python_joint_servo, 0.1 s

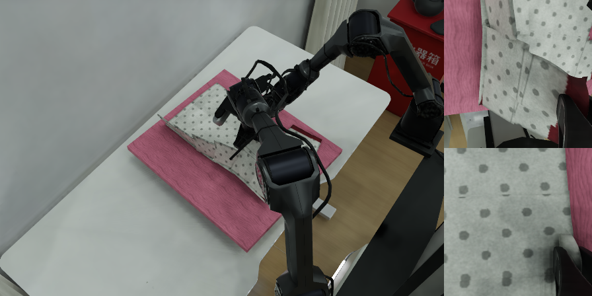R joints 29 129 -64 -56 22 90, 395 -155 93, 40 -11 -91, -18 -98 5, 12. L joints -36 111 -86 -14 61 -29, 303 12 255, -4 -29 -96, -3 -96 29, 11. Camera -43 617 1222, 34 -44 -83, -80 -60 -1
right.servo_j([0.499, 2.248, -1.123, -0.976, 0.383, 1.575])
right.gripper.move(0.012)
left.servo_j([-0.628, 1.939, -1.501, -0.252, 1.057, -0.509])
left.gripper.move(0.011)

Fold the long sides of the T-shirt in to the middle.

right.gripper.move(0.000)
left.servo_j([-0.633, 1.970, -1.416, -0.404, 0.887, -0.395])
left.gripper.move(0.000)
